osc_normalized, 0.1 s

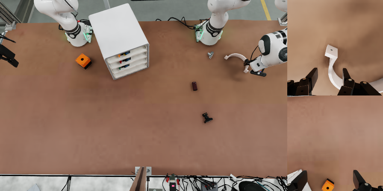R 548 -520 529, 9 1 -100, -2 -100 -1, 89. L 272 772 39, -36 10 -93, -28 -96 0, 52. Camera 859 32 1049, -33 -2 -94, 0 100 -2

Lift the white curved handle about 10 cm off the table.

[0.000, 0.000, 0.000, 0.000, 0.000, 0.000, -0.99, -0.008, 0.002, -0.016, 0.000, 0.000, 0.000, -0.17]
